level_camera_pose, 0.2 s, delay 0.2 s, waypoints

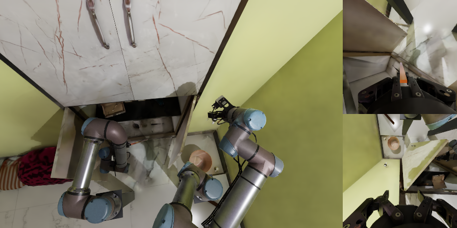R 319 786 358, -8 87 48, -98 0 -18, 87. L -256 1499 322, 43 82 38, -65 57 -50, 20. Camera 1399, 8 92 39, 100 -9 0
R580697340492587548402500482087 L436875331543582538435557450020

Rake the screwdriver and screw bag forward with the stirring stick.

L436876331543582537434557451000
